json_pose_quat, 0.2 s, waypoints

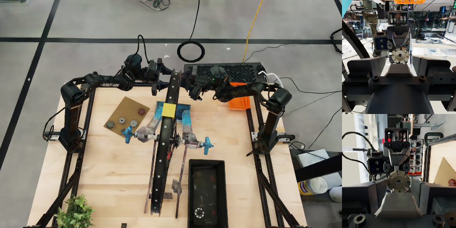R 268 -36 213, 15 99 0, 0 0 -100, 37. L 269 -18 218, -13 -99 1, 99 -13 0, 54. Camera -290 -5 1033, 42 0 -91, 0 -100 1
{"right": {"position": [0.268, -0.036, 0.213], "rotation": [0.705, -0.705, 0.052, -0.054], "gripper": 0.037}, "left": {"position": [0.269, -0.018, 0.218], "rotation": [0.468, 0.531, 0.462, -0.534], "gripper": 0.054}}

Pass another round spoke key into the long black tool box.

{"right": {"position": [0.256, -0.069, 0.212], "rotation": [0.694, -0.717, 0.039, -0.052], "gripper": 0.000}, "left": {"position": [0.260, 0.014, 0.226], "rotation": [0.466, 0.531, 0.464, -0.534], "gripper": 0.055}}
